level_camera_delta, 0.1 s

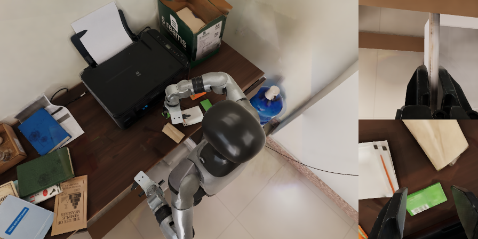R -32 835 406, -5 100 -7, -96 -7 -26, 47. L -135 960 116, -26 89 38, 72 -8 69, 6. Camera 896, 0 91 42, 100 0 0

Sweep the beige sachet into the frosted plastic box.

R489500500510492504499 L520501513501501498494
